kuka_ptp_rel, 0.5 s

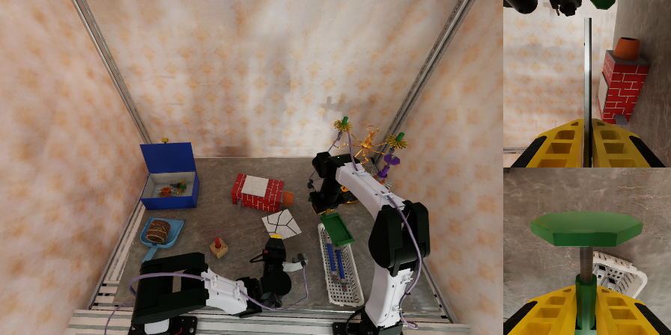R joints 14 113 99 -77 -1 -2, 358 -211 130, -2 0 -100, 29 -96 0, 14. L joints -74 106 42 55 -70 77, 232 -36 162, 99 -13 -5, -6 -6 -100, 5. Camera -86 24 823, 69 3 -72, 4 -100 -1

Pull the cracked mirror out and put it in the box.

R: GRIP(0.0)
L: PTP_REL {A1 6.29, A2 -8.67, A3 -1.53, A4 -17.78, A5 0.32, A6 -13.19}
L: GRIP(0.0)
